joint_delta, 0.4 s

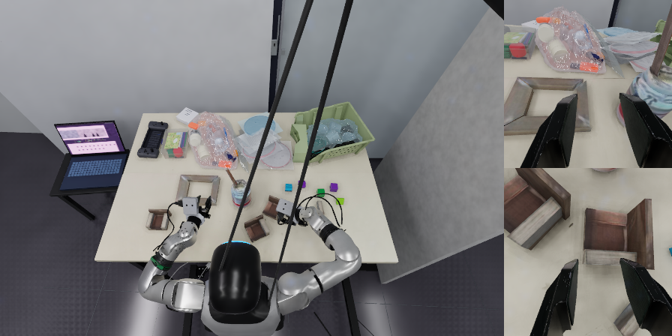R joints -71 -79 81 -3 55 14 32, 320 -146 65, 37 53 -76, 91 -37 19, 39. L joints -18 56 -2 -37 -83 35 38, 343 153 161, 95 -18 -26, -14 -98 17, 37. Camera -97 -40 1034, 55 1 -84, 0 -100 -1

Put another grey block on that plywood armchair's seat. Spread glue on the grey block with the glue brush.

R625434485486612372362501 L377417396531500523583501
